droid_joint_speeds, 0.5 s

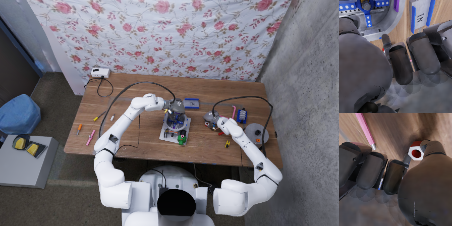R joints -29 -61 -45 -98 -46 9 27, 574 -249 18, 8 -25 -97, -95 -31 0, 24, tips -56 -147 228, -56 -182 230, -21 -142 134, -1 -145 130, 17 -145 120. L joints 11 29 43 -88 46 -42 -41, 544 -17 153, 22 14 -96, 57 -82 1, 46, tips -81 140 217, -80 197 217, -35 150 115, -15 151 116, 7 157 113. Camera -93 26 1264, 51 0 -86, 5 -100 2

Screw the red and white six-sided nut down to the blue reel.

[0.03, -0.10, 0.08, -0.16, 0.12, 0.00, 0.13, 1.00, 0.000, 0.000, 0.000, 0.000, 0.000, 0.000, 0.000, 0.000, 0.000, 0.000, 0.000, 0.000, 0.000, 0.000, 0.000, 0.00, 0.00, 0.00, 0.00, 0.00, 0.00, 0.00, 0.50, 0.000, 0.000, 0.000, 0.000, 0.000, 0.000, 0.000, 0.000, 0.000, 0.000, 0.000, 0.000, 0.000, 0.000, 0.000]
